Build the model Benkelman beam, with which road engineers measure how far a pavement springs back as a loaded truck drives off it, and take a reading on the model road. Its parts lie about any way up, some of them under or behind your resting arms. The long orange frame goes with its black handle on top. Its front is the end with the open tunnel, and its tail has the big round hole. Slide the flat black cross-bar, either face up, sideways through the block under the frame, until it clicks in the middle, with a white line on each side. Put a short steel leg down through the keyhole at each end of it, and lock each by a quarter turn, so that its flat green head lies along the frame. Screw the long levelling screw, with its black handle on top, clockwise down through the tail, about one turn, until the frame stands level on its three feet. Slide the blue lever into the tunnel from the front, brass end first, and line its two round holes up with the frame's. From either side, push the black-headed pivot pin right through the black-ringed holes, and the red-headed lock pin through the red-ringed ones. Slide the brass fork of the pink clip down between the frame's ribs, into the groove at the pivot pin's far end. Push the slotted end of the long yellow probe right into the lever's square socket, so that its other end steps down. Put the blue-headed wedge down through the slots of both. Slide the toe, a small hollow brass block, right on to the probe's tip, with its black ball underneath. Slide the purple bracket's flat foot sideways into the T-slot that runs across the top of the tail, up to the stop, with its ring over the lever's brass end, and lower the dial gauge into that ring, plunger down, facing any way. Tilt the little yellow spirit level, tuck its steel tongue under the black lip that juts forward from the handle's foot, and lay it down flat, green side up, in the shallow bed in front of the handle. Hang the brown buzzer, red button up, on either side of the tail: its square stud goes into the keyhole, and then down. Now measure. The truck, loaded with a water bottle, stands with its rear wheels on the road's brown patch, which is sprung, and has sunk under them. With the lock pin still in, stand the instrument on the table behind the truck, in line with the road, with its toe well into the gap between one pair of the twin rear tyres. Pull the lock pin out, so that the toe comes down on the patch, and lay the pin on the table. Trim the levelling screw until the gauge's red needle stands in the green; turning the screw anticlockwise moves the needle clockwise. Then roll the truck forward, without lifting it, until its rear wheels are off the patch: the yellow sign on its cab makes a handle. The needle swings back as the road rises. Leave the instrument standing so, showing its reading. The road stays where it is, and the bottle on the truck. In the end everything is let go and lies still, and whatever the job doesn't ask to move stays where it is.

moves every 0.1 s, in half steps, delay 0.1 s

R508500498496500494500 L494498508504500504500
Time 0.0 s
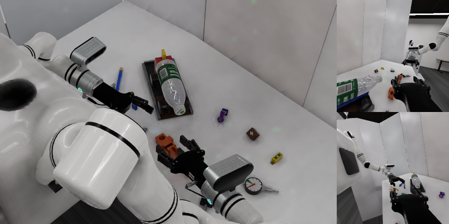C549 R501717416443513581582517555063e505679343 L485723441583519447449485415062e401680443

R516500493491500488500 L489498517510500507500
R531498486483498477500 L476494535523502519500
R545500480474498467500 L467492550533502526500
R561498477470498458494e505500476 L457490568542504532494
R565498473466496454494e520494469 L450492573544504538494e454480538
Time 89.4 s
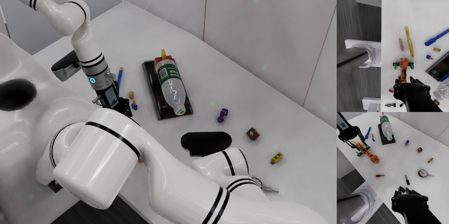C549 R522740390499594534600500504025e537640314 L471739444528594479561499579034e401644480

hold
L504510498
L506518496
L510530491498500500495
L511540489498500500495
L511536487
L509528487
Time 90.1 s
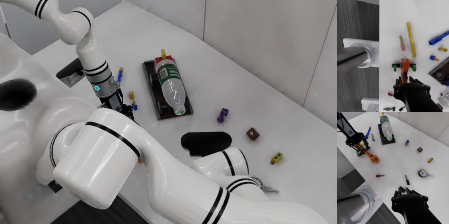C549 R522740390499594534600500504025e537640314 L473746443528594479561500579030e403648478

L508518494
L504512496
L502506498500502500495
L500504498500502500495
L502502498500500500491
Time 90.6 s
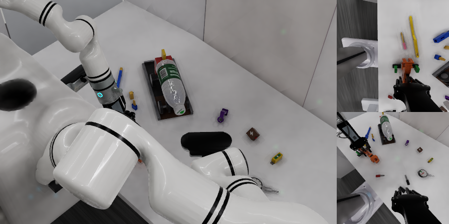C549 R522740390499594534600500504025e537640314 L474749442528594478561500579027e405651476

L502502498500500500494
L500500500500500500477
L500500500500500500479
L500500500500500500482
L500500500500500500482
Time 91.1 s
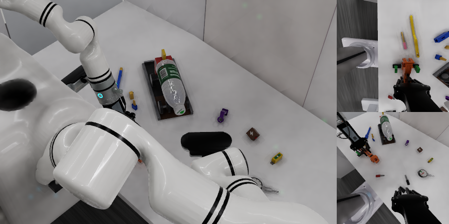C549 R522740390499594534600500504025e537640314 L474750442528594478561500579019e405651476

L500500500500500500482
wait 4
L500492500
L500484500
L504468500
L508454500500498498490
L530462494502486498490
L546476490502476500490
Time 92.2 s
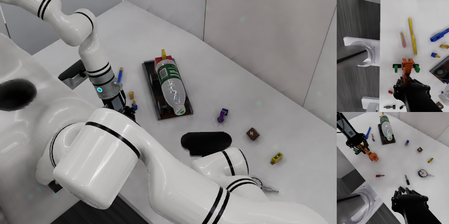C549 R522740390499594534600500504025e537640314 L475743441528594479558501581019e406649477

L567486477500472498490
L575496472500466498490
L579500472500464498490
L579500470500464500490
L579500470500464500490
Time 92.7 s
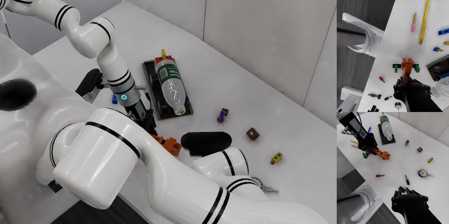C549 R522740390499594534600500504025e537640314 L492742438533594490529500596019e419653471

L578500466500464498490
L570504468500468498490
L565506471500472500490
L541518480500482500490
L523526485500492500490
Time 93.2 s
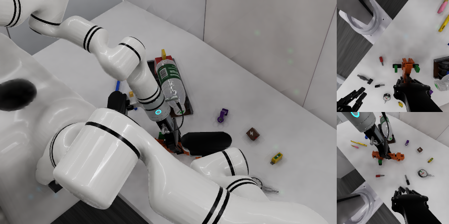C549 R522740390499594534600500504025e537640314 L509743432535594500499500600019e434658459

L506526496
L504516496
L502512496
L500512498e508488504
L500510498e508486506
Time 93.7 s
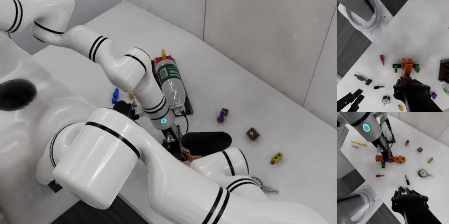C549 R522740390499594534600500504025e537640314 L510749431534594501496500600019e436659455

L504502504
L502500504
hold
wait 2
L502500502500500500514
hold
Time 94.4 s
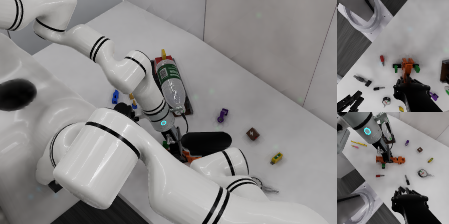C549 R522740390499594534600500504025e537640314 L510750431535594501496500600019e437658455

L500498500
L500498500500500500495
L498492500500500500493
L496488500500500500495e505480514
L490472499e503472522
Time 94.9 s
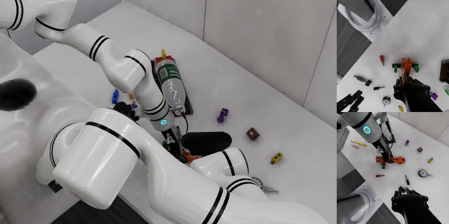C549 R522740390499594534600500504025e537640314 L510749431535594501496500600025e437657456

L486460501
L488466505
L490476505
R500502500494508500500 L496488502
R502502500490518501500 L498496500
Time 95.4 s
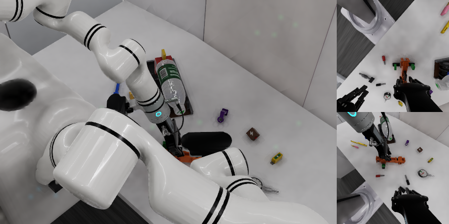C549 R522741390499594533600500502025e537641316 L508742431535594501496500600025e437653460

R498504508482536499510
R498506508472554499510
R493506514466564502518
R493508512462572502512e481562633
R489506511472550501510e477546599 Le506488504
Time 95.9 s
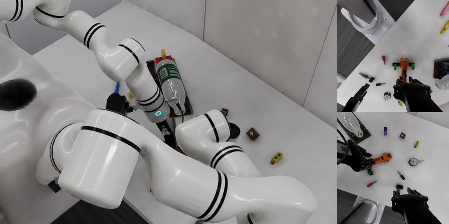C549 R524742389509599507589495455041e537651332 L508741431535594501496500600025e437652460

R480504509482530503500 Le506488504
R490502505490514503500
R494500506
R496500502
hold
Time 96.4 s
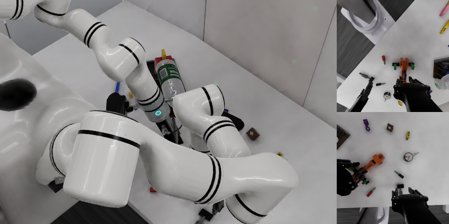C549 R523743390508599493579490439048e534656346 L508741431535594501496500600025e438651461

hold
hold
hold
hold
hold
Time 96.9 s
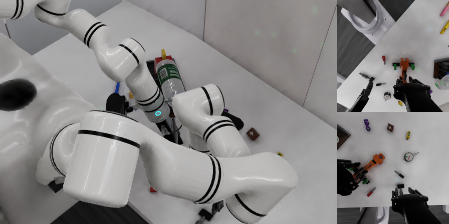C549 R522743390508599493579490439048e534656346 L507741431535594501496500600025e438651461

hold
R502502502496500506500
R504502502493500512500
R508502508487500523500
R511502509482500533500
R509498512485502527500
R501498510491502518500
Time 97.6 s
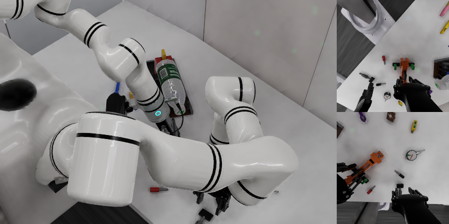C549 R524744390492598483581496441048e535653352 L507741431535594501496500600025e438651461

R498500504496500508500
hold
hold
hold
hold
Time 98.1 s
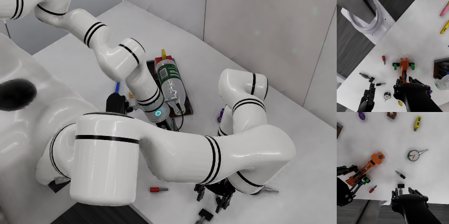C549 R524744392484597479580501441048e534652357 L507741431535594501496500600025e438651461

R498510498
R498520496
R496534492498500500495
R493542490498500500495
R491538490
R494532492
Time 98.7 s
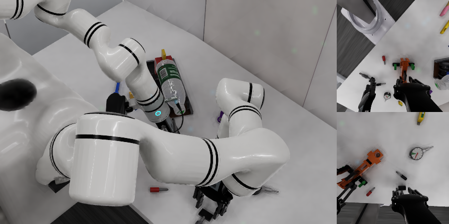C549 R523750390484596479580500440044e532655357 L507741431535594501496500600025e438651461

R498522496
R498514498
R500506498500498500495
R500504498500498500495
R502502500500500500491
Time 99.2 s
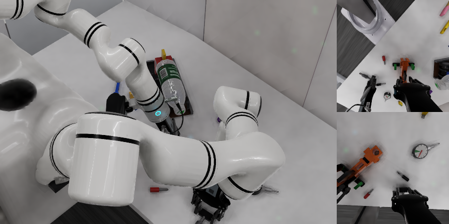C549 R522754389484596479581500441041e531657357 L507741431535594501496500600025e438651461

R502502500500500500493
R500502500500500500463
R500502502500500500466
R500502502500500500469
R500500500500500500469
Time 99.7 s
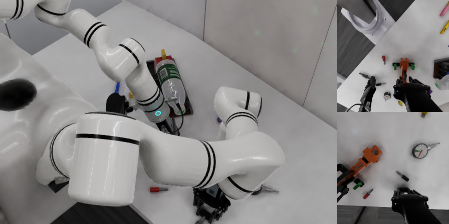C549 R523754389484596478580500441032e531657357 L507741431535594501496500600025e438651461

R500500500500500500469
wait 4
R500492500 L500492498496496498500
R500484500 L498484494492492498500
R500462502504496502490 L496464492482482499500
R500444506506490504490 L493448488474474499500
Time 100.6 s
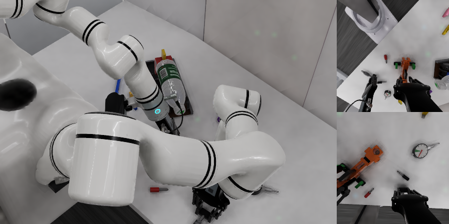C549 R522753389484596478581500441032e531657357 L507740430535594499494503600025e437651462

R495438514521472511490 L491438490470468498500
R489438527533452520490 L489436489468466500500
R486440533543442524490 L489436489468466502500
R482442541551436523490 L489434487466468502500
R480442541557436519490 L489436485466468504500
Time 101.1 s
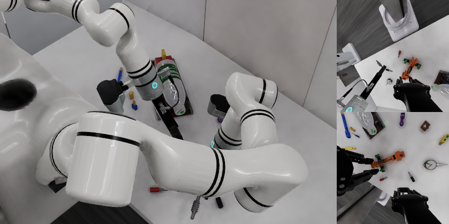C549 R518737397473596497595526482032e537652346 L506722425539590482464533587025e430649469

R480442541559438515490 L489436487466468506500
R480442539561438509490e491514448 L489434485464470508500
R478440543564440505490e486520457 L489434487464470508500
R474444537562444501490 L497458484472476507500e488512501
R472446540562448499490 L503482482480482505500e496520492
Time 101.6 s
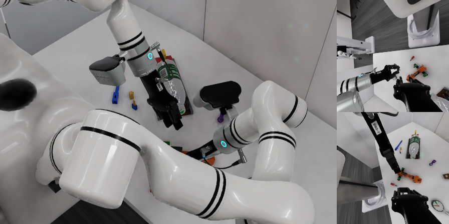C549 R512722408457586529581522555032e536653334 L504705420542584466441554560025e424648472

R481462529546464500490 L507508482488490505500
R487476519528480501490 L511520487
R492488508512492499490 L508516494
R496494502 L502504496
hold
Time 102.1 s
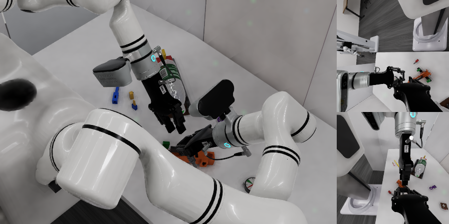C549 R509715414450576541565502576032e534655330 L505706417542583462436556552025e425651470

hold
hold
L504510498500500498494
L508518494500502498494
L511530487498502500495
L517536483
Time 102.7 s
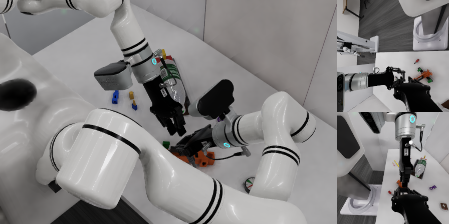C549 R508715414450576541565502576032e534655330 L506709416542582462437557553019e425652469

L515534483
L513526485
L510516491
L506510494
L504506496500500500495
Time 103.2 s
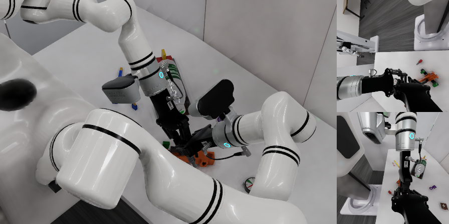C549 R509715414450576541565502576032e534655330 L510715413542582461437557552018e427655466

L502506498500500500495
L502504498500500500492
L500504500500500500494
L500502500500500500488
L500502500500500500492
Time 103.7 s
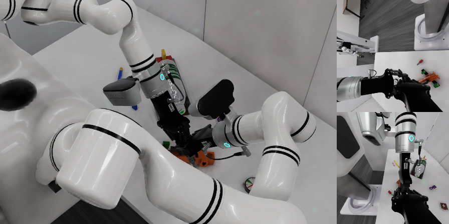C549 R509715414450576541565502576032e534655330 L510716413542582461437557553008e427656466

L500502500500500500493
L500502500500500500493
L500502500500500500493
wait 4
R500500502500500502514
R500498502
R500498502500500500505
hold
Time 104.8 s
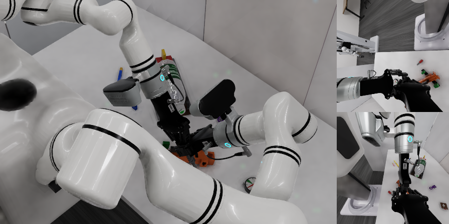C549 R509715414449576541565502576042e534655330 L510716413542582461437557553007e427656466

R504496496
R508492494
R515478487
R523470481
R521472483
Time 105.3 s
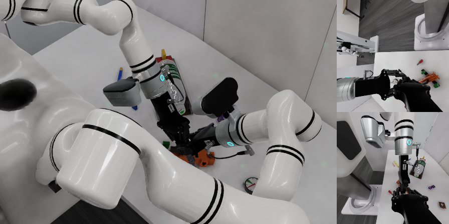C549 R510711412449575541565502576038e535654329 L510716413542582461437557553007e427656466

R517480487
R513484489 L497490514502500502493
R514484491 L493482528504500504493
R515478487500498496500 L487464559509500510493
R517474481500496492500 L478452581513500513493
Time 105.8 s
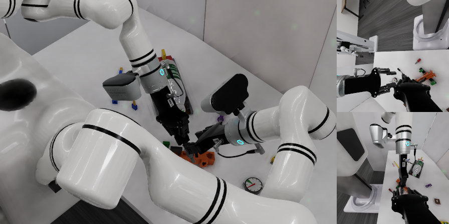C549 R514706409449576541565502576038e536650327 L509714416540584463436554554007e428653467

R497496488499488474500 L479444597515498513493
R476522495496482456500 L475444597515498515493
R463544512493474444500 L477442597515498515493
R463554524493468438500 L477440597515498515493
R466554542491464438500 L477440593515498515493
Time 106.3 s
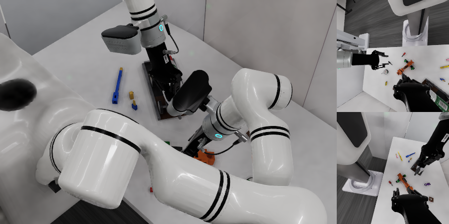C549 R510711408472591530551487585038e538647333 L502700440528592473429538559007e430637474

R471552550487462441500e481512667 L477440591515498515493
R475550559481460443500e452510687 L483456567511500511493
R473552563475460445500 L490470545506500506493
R484552571473462449500 L495486518
R490552573471464451500 L498494508
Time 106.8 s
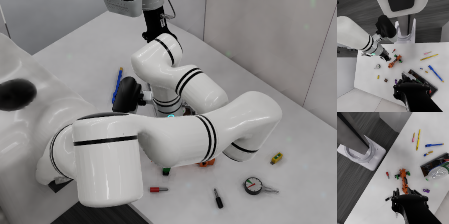C549 R505726420516598510513488598038e529648371 L498690456519597482426526562007e432625475

R501552554480474467500
R498554534489482483500
R509542514493494490500
R502528506
R502514502
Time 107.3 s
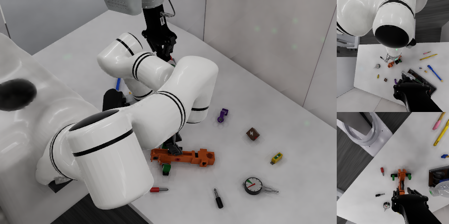C549 R507738429536593501496500600038e510648389 L498689457519597482426526562007e432624475

R502506500
hold
hold
R504512500500500500494
R506520502500500500494
R510530499500500502493
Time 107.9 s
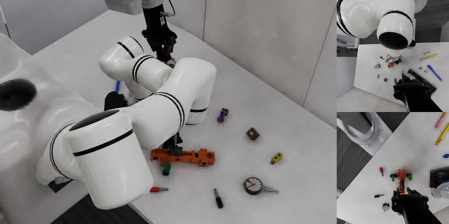C549 R508741430536593501496500600035e510649389 L498689457519597482426526562007e432624475

R512538499
R514536499
R508530500e494500502
R504520500e498494506
R504510502
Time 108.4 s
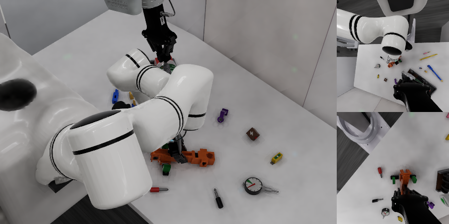C549 R510749429535594501495500600030e509652388 L498689457519597482426526562007e432624475

R506504504502502500495
R504502502500500500495
R504502500500500498491
R502502500500500498494
R498500500500500500477e500488508
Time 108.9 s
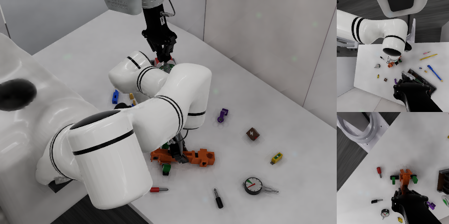C549 R511750430536593501496500600022e509651388 L498689457519597482426526562007e432624475

R500498502500500500480e502488506
R500498502500502502482
R502500502500500500482
R504500498500500500482
hold
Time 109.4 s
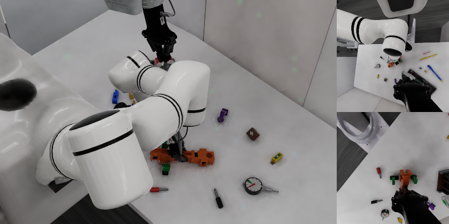C549 R511750430535594501495500600019e509650389 L498689457519597482426526562007e432624475

hold
hold
hold
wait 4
R498492500 L506494496
R498482500 L509488489
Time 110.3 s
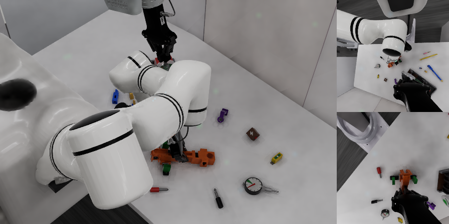C549 R511750430535594502496500600019e509650389 L498689457519597482426526562007e433624474

R500462500500498498490 L519486479
R502448500498496496490 L525488473
R496444498493472490490 L529506470
R490446499489450485490 L529522470
R486450499487440483490 L529544470
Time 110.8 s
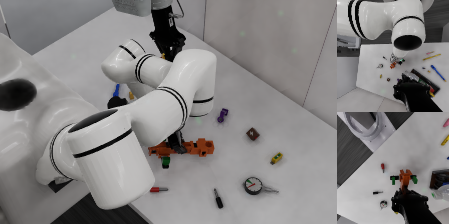C549 R509740430539592504481503598019e511644391 L503688452519597482426526562007e438623471

R486450499487436481490 L529556470
R484450499487434479490 L523568473
R484450501487432479490 L521574475
R490460503491448482490 L511556483
R496468502493464486490 L505534490
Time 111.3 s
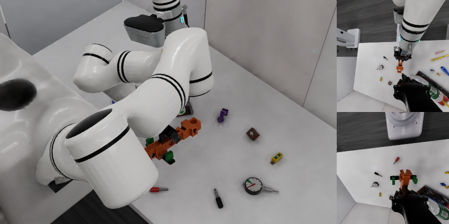C549 R504728429547586518433521571019e510637394 L509702446519597482426526562007e442629467

R498482502498482492490 L502514498
R502494502 L500506498
hold
hold
hold
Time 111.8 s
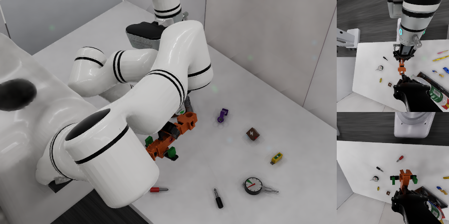C549 R504725429548585523426526562019e509634395 L510705445519597482426526562007e443631466

L500504500
hold
L500506500
L500506498
L500508498
L500510498
L502512498
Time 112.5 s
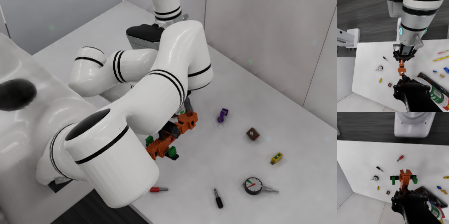C549 R504725429548584523426526562019e509634395 L510706445519597482426526562007e443632465

L502512498
L502516498
L504520496
L504526496
L506528494
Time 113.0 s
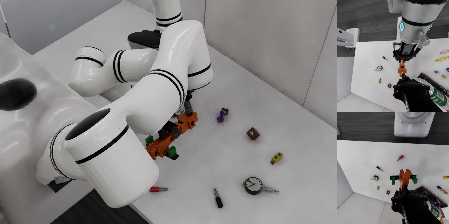C549 R504725429548584523426526562019e509634395 L511710444519597482426526562007e443634465

L504526496
L502522496
L500514498
L500510498
L500506498
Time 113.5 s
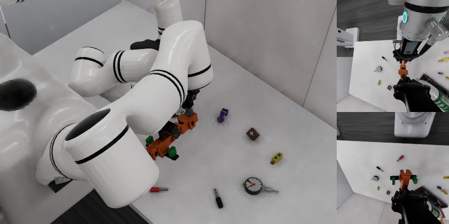C549 R504725429548584523426526562019e509634395 L512715443519597482426526562007e444636463

hold
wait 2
L500500500506522496493
L500500502511546489493
L500500502515570485493
L502502504517586483493
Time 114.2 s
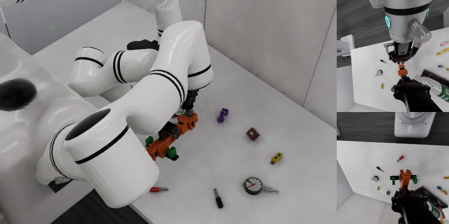C549 R504725429548585522426526562019e509634395 L512715443520597483445525580007e443637463

L502502502517590481493
L500500504517590481493
L500500502517592483493
L502500502517592483493
L502500502517590483493
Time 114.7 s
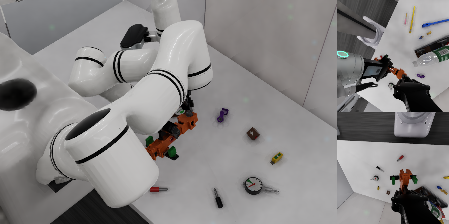C549 R504725429548585522426526562019e509634395 L512716444520596481531512594007e443636464

L502500502517590483493
L502500502517592483493
L502500500517590483493
L502500498517590483493
L502500498517592483493
